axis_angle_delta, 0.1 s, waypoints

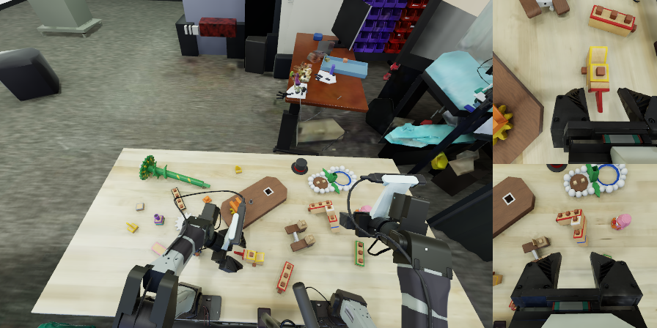R 244 -278 241, 64 1 -77, 2 -100 1, 51. L 161 80 59, -10 -70 -71, -99 13 2, 58. Camera -58 76 865, 63 1 -78, 4 -100 2

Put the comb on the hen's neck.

right position: 0.0 0.0 0.0; rotation: -0.15 -0.83 0.53 0.4; gripper: 5.0
left position: 0.3 0.0 0.3; rotation: -0.05 -0.99 0.14 1.3; gripper: 5.9
